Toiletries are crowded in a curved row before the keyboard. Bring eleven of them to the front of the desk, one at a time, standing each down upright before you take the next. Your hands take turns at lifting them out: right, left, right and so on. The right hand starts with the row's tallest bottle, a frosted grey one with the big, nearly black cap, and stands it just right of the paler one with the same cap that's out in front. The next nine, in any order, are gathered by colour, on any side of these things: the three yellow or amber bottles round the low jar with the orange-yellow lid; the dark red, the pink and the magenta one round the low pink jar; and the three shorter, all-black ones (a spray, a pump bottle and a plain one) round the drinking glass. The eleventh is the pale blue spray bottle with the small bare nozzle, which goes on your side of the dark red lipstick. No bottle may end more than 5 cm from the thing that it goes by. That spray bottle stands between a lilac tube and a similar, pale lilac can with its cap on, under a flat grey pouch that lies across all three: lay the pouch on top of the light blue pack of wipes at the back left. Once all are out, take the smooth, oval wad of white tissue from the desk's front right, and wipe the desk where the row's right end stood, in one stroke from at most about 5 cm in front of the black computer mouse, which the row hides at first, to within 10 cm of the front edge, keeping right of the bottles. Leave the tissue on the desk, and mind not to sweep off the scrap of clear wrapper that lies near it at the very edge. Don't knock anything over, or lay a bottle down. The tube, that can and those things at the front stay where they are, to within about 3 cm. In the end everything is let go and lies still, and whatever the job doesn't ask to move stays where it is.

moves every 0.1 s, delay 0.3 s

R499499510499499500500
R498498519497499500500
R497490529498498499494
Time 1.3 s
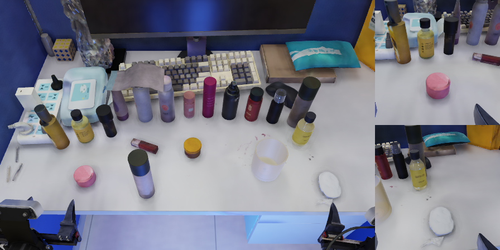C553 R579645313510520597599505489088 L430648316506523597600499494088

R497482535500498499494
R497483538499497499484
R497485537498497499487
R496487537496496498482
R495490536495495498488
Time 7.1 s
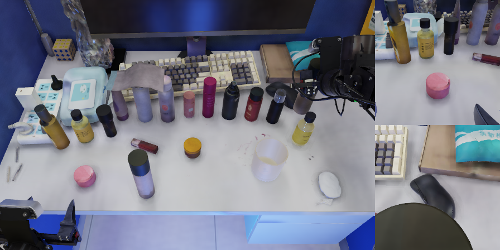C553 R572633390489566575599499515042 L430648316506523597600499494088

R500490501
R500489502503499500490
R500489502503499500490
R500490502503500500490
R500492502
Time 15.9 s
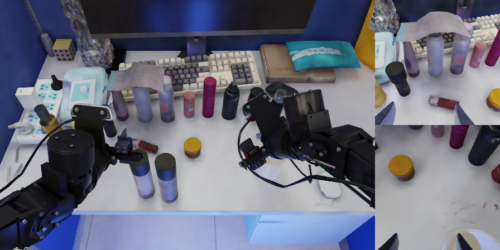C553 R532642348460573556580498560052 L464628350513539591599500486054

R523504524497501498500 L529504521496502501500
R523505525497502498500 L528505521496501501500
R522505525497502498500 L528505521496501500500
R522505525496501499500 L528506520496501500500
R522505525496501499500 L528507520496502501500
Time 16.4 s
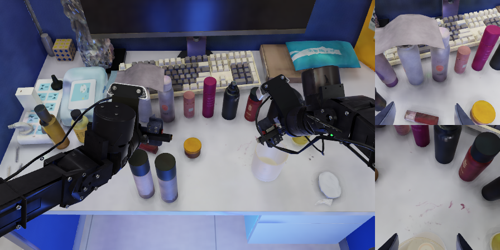C553 R545644362467577554584498554052 L479631362516546587598501482054

R519505522497501499500 L528507520497502501500
R517504520497501499500 L529507520497501501500
R514504517 L529507519496501501500
R513504515 L528507518496501501500
R511504513498500500500 L525507517497501501500
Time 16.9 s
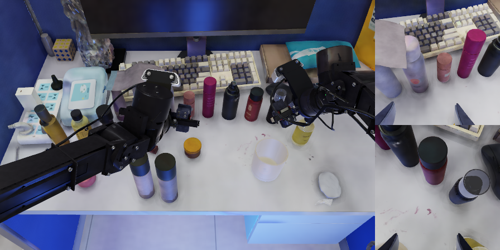C553 R554644373471580553586498551052 L492634371517550585598501479054

R509503511 L523507515497501500500
R505503506 L514504508
R505503505 L512502506
R505503505 L513501507499501500500
R504503504498499501500 L512502506
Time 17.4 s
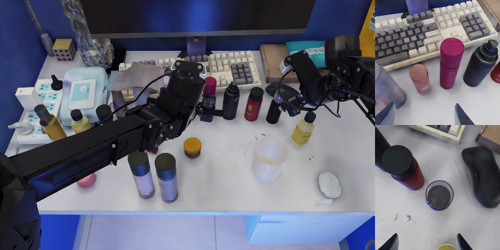C553 R559645379472581552587498549052 L503639379518555582598501478054

R501503502 L509502504
R500502500 L509501504
R499502499 L509500504
R498502499 L507500502
R499502499 L506500502499500501500
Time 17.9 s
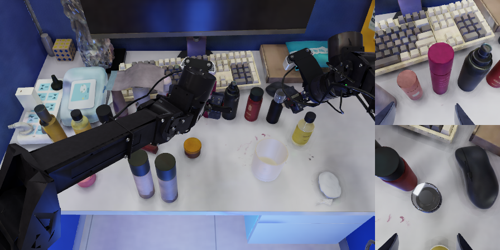C553 R561645381473581551587499549052 L508640382518555581597501477054

R499502499 L506499503
R499502500 L506500503
L504501502
L502499500
L501498499
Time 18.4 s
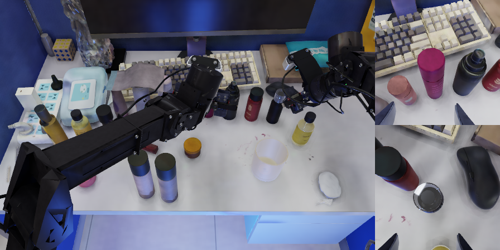C553 R561646381472582550587500550052 L511641384519556581597501477054

L501497499
L501497499
L501497499
L500498500
hold
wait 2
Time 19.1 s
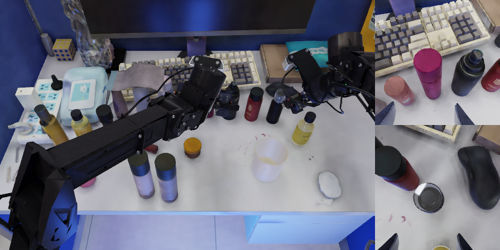C553 R561646381471581550587500550052 L512641384518556581597502477054

L501504509
L503509519
L504516526
L505520528
L504514517
L504511513
L506509515
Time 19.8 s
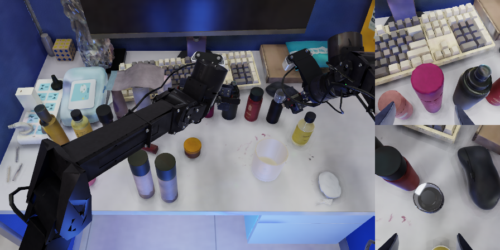C553 R561646381471582550587500550052 L513645393517556581598501479054

L504509512
L502511509
L503508509
L502505506499502500460
L501505502499502500460
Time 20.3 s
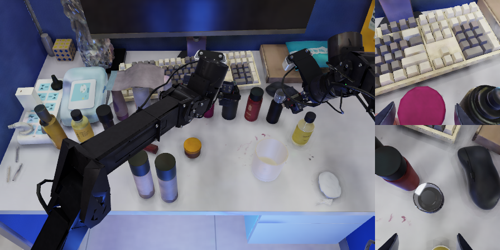C553 R561646381471582550587500550052 L515649399517556581598501479054

L501502500499502500460
L501501500500502500467
L501496499500502500467
L501491499500502500467
L500487497
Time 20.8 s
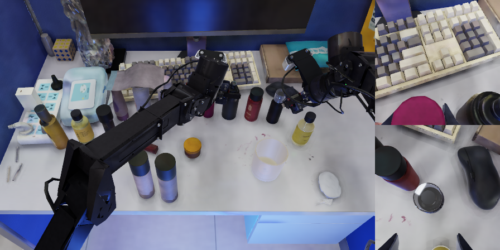C553 R561646381471582550587500550052 L515650401518556581598501478034

L500484496
L500485497
L501485499
L502488500
L502490500
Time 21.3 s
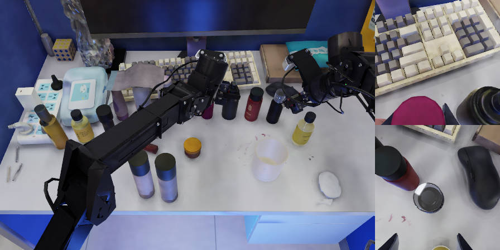C553 R561646381471582550587500550052 L515649400518559579597502477034

L502490500
L502490500
L501491500
L501493500
L501496500
hold
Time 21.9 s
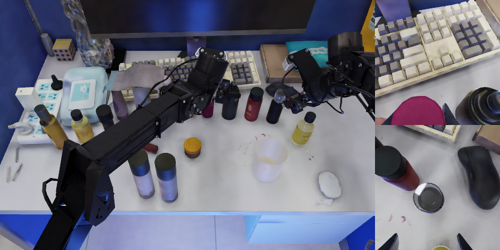C553 R561646381471582550587500550052 L515647399518558580597502476034

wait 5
L497495492
L495491483
L490486476500502499490
L485484474
L478487476501502499490
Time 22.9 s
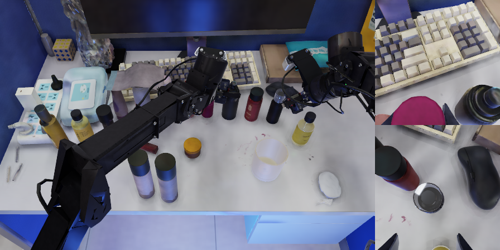C553 R561646381471582550587500550052 L514646396519558579597502476034

L474490479501502500490
L471492481501503500490
L469492483
L470491484501503499490
L469492484501504500490
